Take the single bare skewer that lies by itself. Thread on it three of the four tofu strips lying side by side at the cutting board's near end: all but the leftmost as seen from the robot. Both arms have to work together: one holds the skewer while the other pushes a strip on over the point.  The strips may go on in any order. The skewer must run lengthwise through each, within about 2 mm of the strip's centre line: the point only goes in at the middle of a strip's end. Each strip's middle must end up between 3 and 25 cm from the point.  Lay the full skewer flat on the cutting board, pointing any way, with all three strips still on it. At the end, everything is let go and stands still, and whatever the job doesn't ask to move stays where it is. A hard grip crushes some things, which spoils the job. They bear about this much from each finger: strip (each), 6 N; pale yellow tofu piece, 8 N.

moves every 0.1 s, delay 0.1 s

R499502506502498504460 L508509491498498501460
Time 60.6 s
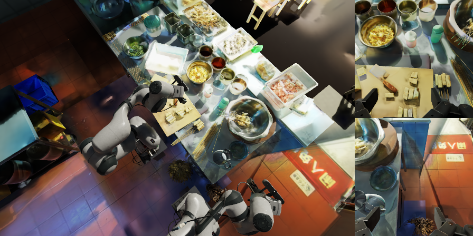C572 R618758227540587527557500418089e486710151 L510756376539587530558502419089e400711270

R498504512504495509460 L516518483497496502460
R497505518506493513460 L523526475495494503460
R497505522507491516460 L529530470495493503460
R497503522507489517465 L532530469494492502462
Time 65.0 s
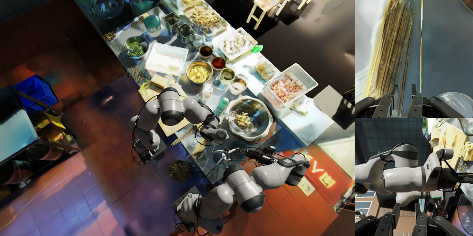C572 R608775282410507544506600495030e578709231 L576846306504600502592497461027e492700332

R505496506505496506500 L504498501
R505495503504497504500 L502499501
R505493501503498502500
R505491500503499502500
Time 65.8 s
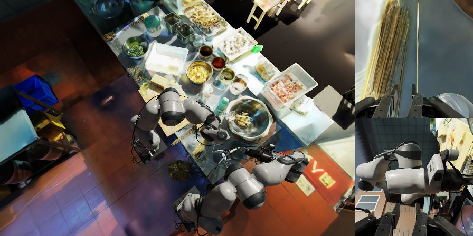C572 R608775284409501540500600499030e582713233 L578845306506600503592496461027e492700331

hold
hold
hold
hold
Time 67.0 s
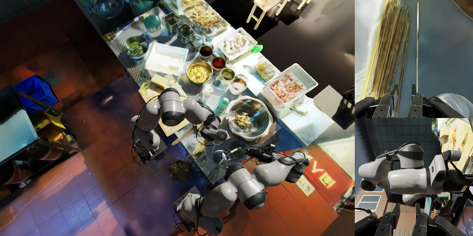C572 R609774284409499540499600500030e583714232 L578845306506600503592496461027e493700331

L509508498
L509509498
L509509498
L510510498
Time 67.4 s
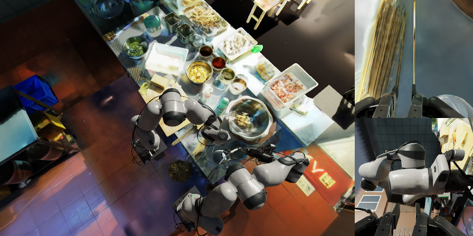C572 R609774284409499540499600500030e583714232 L580847306506600503592496461027e495701332

L510510498
L510511497
L508509498
L507510498
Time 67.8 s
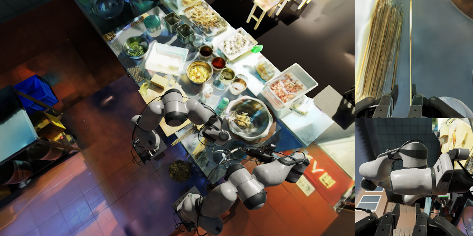C572 R609774284409499540499600500030e583714232 L582849305506600503592496461027e497703332

L506511499
L506512499
L506513499
L506514499
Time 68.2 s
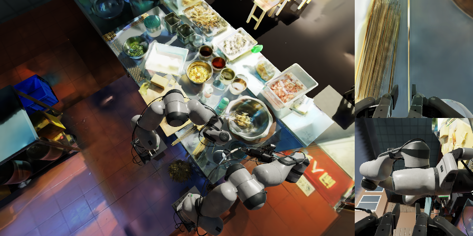C572 R609774284409499541499600500030e583714232 L583851305506600503592496461027e499705332

L506512499
L505510498
L505508498
L505507498
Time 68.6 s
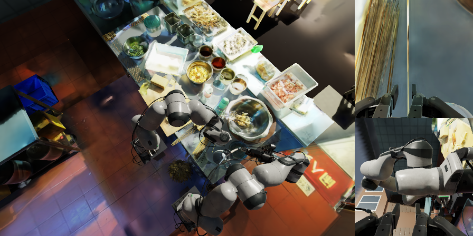C572 R609774284409500541499600500030e583714232 L583853305505600504592497461027e500706332

L504507499
L504508499
L504508498
L504508498
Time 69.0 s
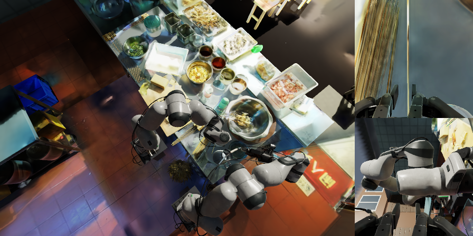C572 R609774284409500540499600500030e582714232 L583854305505600504592497461027e501707332

L505508497
L505508497
L505508497
L505508497
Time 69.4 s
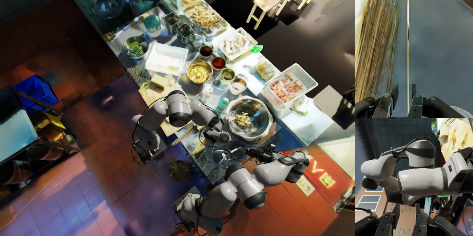C572 R609774284409500540500600500030e582714232 L583855305504600504592498461027e502708332

L505509497
L505509497
L505509497
L505508497
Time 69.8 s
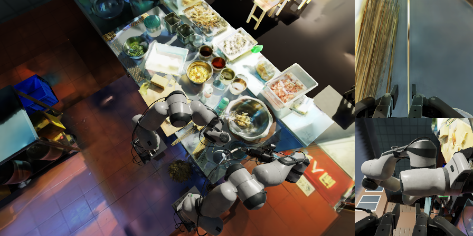C572 R609774284409500540500600500030e582714232 L583857306504600504592498461027e503709332

L505508497
L505508497
L505508497
L505508497
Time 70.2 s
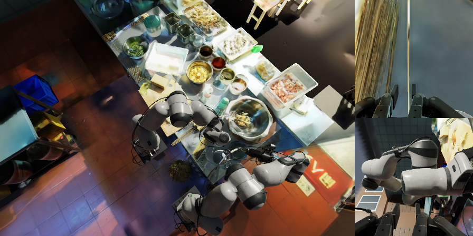C572 R609774284409500540500600500030e582714232 L583858306504600504592498461027e503709332

L505510497
L505511497
L500500500500500500500
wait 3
L500502500499500500472
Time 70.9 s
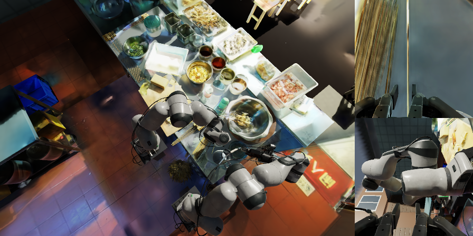C572 R609774284409499541499600500030e582714232 L583858306504600505592498461027e503709332

L500503500498500501472
L500503500498500501476
L499503499498500501486
L500503499
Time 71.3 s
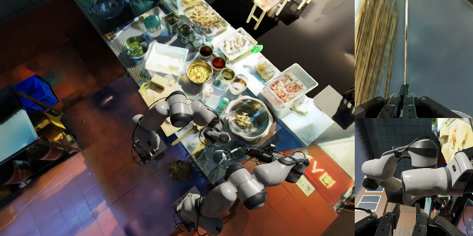C572 R609774284409499541499600500030e582714232 L583858306504600505592498461003e503709332

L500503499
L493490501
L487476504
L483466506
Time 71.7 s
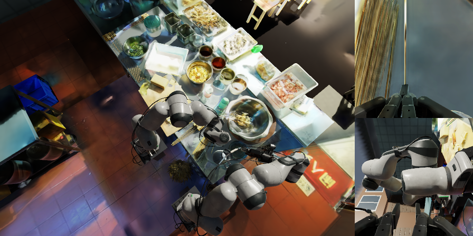C572 R609774284409499541499600500030e582714232 L583857306504600504592498461001e502709332

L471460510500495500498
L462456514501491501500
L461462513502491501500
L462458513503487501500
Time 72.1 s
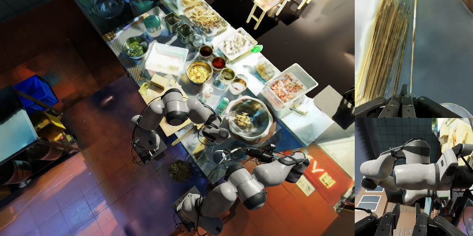C572 R609774284409499541499600500030e582714232 L579849308503600500594497467000e496703333

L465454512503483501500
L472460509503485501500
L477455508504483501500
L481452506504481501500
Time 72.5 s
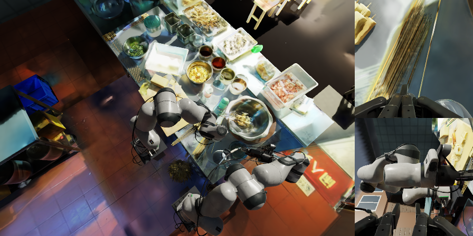C572 R609774284409499541499600500030e582714232 L573839310502600500598498482000e486695328

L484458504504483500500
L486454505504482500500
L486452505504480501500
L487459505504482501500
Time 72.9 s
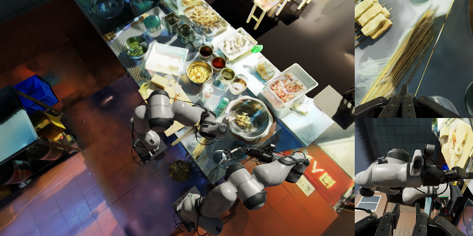C572 R609774284409499541499600500030e582714232 L572828311501600500600499498000e478689322

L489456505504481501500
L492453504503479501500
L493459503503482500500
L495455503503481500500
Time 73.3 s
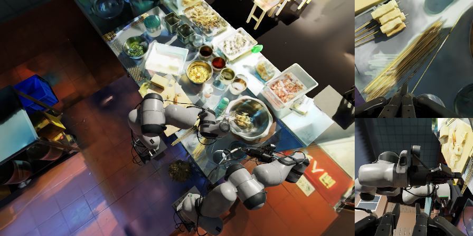C572 R609774284409499541499600500030e582714232 L570817311500600501599500516000e470686315

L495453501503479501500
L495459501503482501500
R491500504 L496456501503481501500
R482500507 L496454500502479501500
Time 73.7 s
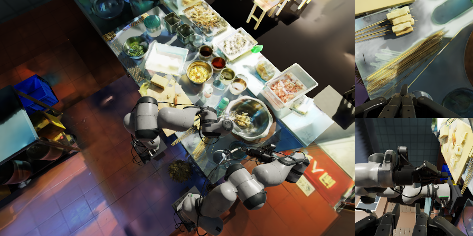C572 R609774284409500541500600500030e582713232 L571805311499600502594500533000e464684309

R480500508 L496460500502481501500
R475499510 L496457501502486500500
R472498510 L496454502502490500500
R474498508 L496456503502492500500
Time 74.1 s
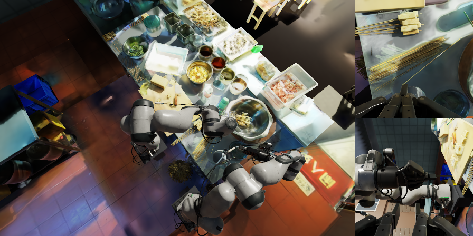C572 R603775287408500540500600499030e579711233 L571794310498600502588501547000e460684306

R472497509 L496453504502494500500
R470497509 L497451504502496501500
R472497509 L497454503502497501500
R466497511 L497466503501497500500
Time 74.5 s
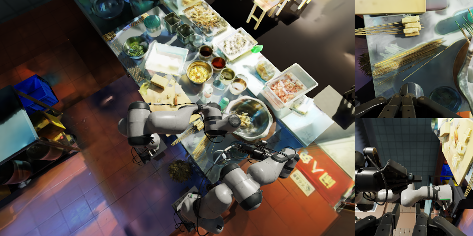C572 R596775291408500540500600499030e574707233 L571781310498600502587500550000e456683303

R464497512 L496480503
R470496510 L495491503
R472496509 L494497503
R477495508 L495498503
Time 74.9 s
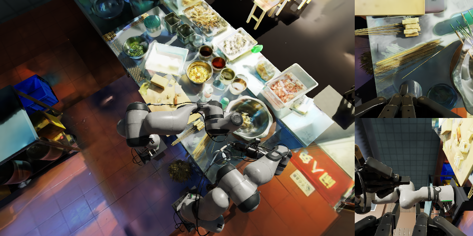C572 R586775295408500540500600499030e569703231 L572775310499600502586500551000e454683302

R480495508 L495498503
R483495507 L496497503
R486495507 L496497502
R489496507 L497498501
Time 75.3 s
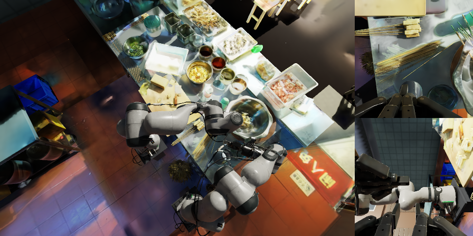C572 R579775297408500539500600500030e566700230 L571775311498600502586500551000e454683302

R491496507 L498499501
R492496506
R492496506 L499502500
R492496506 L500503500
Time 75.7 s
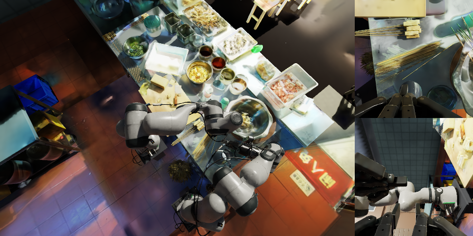C572 R576775298408500540500600500030e564699229 L570774311498600503585500552000e453683301

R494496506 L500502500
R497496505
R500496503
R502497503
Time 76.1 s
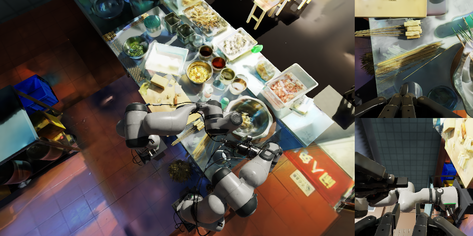C572 R574775299408500540500600500030e563698228 L570774311498600503585500552000e453683301

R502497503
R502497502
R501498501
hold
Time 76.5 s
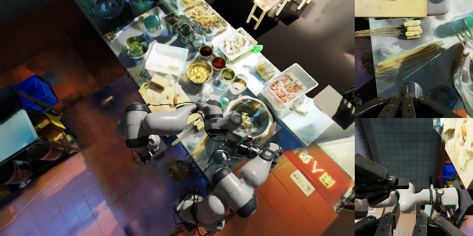C572 R574774299409500540500600500030e563698228 L570774311498600503585500552000e453683301

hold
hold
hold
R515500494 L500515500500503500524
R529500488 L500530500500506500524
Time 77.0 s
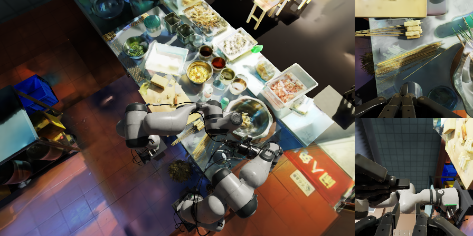C572 R574774299409500541500600500030e563698227 L570774311498600503585500552001e454683301

R534500486 L499536500500507500520
R541501481 L499541499500513500511
R543502478500495500500 L500542499499518500500
R537505479499494500500 L500536499500518500500
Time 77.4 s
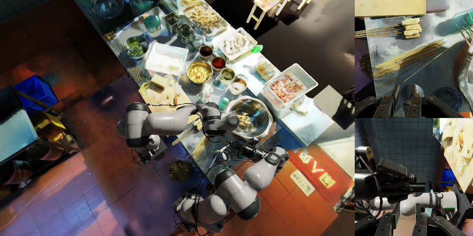C572 R584772297411500546500600501030e567699226 L569783311499600503588500547024e454683301

R538507478499493500500 L500537499500520500500
R539507477499492501500 L501538499500521500500
R535507478499492501500 L501534499500520500500
R538507477499492501500 L501536499500521500500
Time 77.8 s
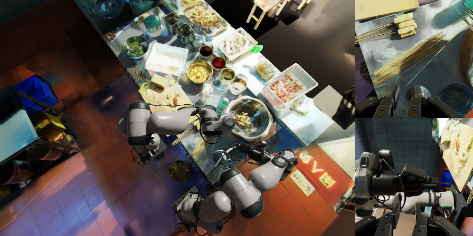C572 R596772292412500547500600501030e573702227 L569793311500600502594500533024e457683303

R540508476499492501500 L501538499500522500500
R536507477499492501500 L502535499500521500500
R524507482498492501500 L502540498500523500500
R511508487498492501500 L503545497500525500500
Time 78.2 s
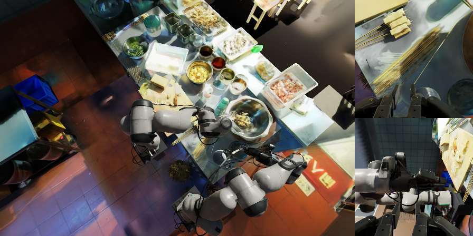C572 R607772287412500547500600502030e580707227 L568803311500600501599499516024e460684307

R502507491498491501500 L505550496500528500500
R497506493498491501500 L507553494499529500500
R497505493498492501500 L510554492498529500500
R497505492498492501500 L512555491498529500500
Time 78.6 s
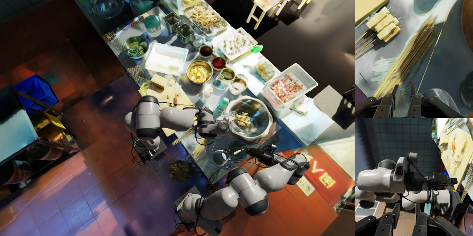C572 R609773286411500546500600501030e582710227 L568816311501600501600499492024e467685312

R499505493499494501500 L514555490498526500500
R500504495500496500500 L516553490498522500500
R501502497 L515545491498517501500
R501500498 L517538491498512501500
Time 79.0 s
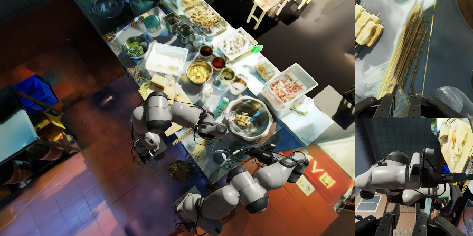C572 R608774285409499540499600499030e584712229 L570830310502600500596498470024e478689321

R501499498 L518532493499508500500
R500499499 L518527494500506500500
L516524495500504500500
L514520495
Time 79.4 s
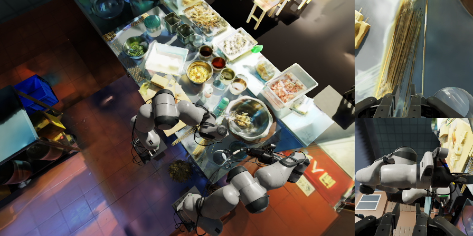C572 R609774284408500540500600500030e584713229 L573838308502600498593498464024e485694325

L513518496
L511516496
L511516497
L510516497
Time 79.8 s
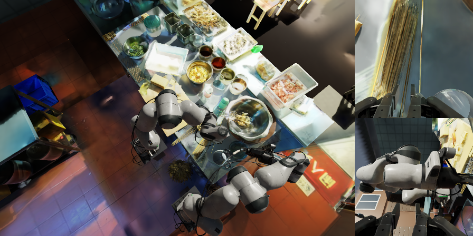C572 R609774284408500540500600501030e584713229 L575842307501600498593498463024e489696327

L510515497
R498499500 L509513498
R498499500 L508510498
R498499500 L507508499
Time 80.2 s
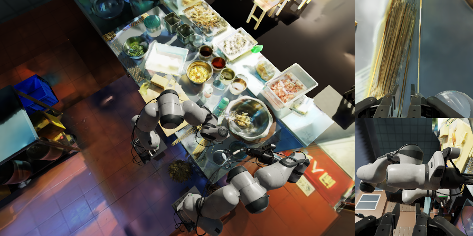C572 R609774284408500540500600500030e584713229 L576844306501600498593498463024e491698328

R498499500 L506507499
R498499501 L506506500
R498499501 L505506499
L503505499
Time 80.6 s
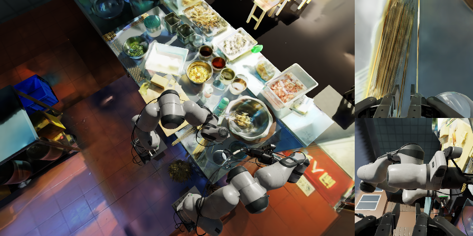C572 R609774284408499540500600500030e584712229 L577845306502600498593498462024e492699328

L502503499
hold
hold
R501502500
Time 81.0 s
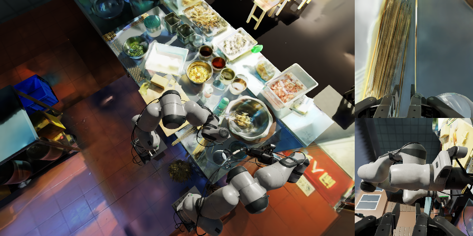C572 R608774284408499540499600501030e584712229 L578846306501600498592498462024e494700328

R501502501 L499498501
R501501501 L498499501
R501501501 L498499501
R501501501 L498499501
R501501501 L498499501
L498499501
L498499501
L498499501
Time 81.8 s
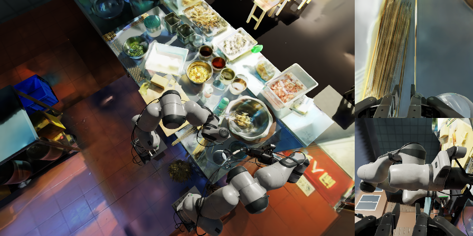C572 R609774284409500540500600500030e584712229 L578846306501600499592498462024e494700328

L498499501
L498499501
L498499501
L498499500
L499498500
L499498500
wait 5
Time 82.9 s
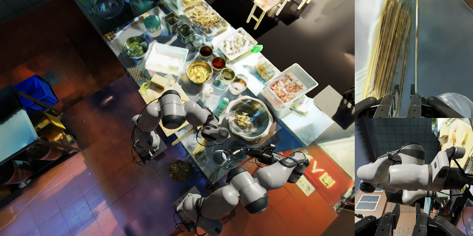C572 R609774284409500540500600500030e584712229 L577846306502600499592498462024e494699328

hold
L502503499
L504505498
L506507497
L509509496
L510511496
L512513495
L514514495
L515515495
L516516495
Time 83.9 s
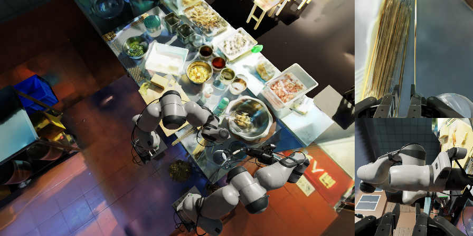C572 R609774284409500540500600500030e584712229 L578847306502600499592498462024e495700327

L516516495
L515517495
L513518496
L512519497
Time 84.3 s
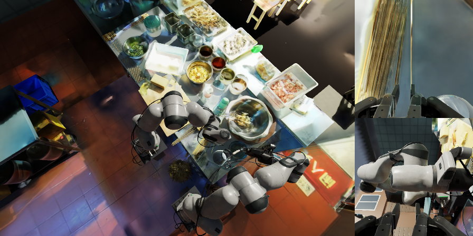C572 R609774284408500540500600501030e583712229 L580849305502600499592498462024e497702328

L511520497
L511519497
L511518497
L510516497
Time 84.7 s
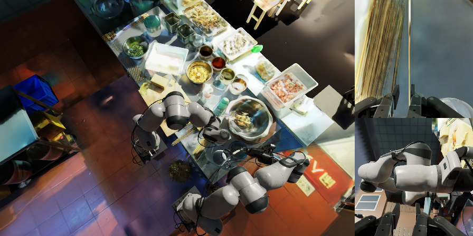C572 R609774284408500540500600501030e583712229 L581852305502600499592498462024e499704328

L509514498
L509513498
L509513498
L509513498
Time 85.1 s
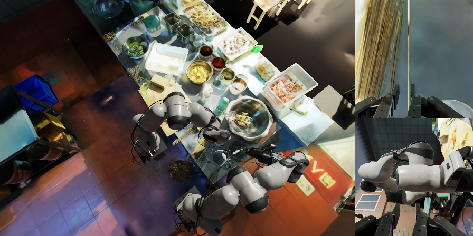C572 R609774284408500540500600500030e583712229 L581854304502600499592498462024e500705328

L508514498
L508514498
L508514499
L508514499
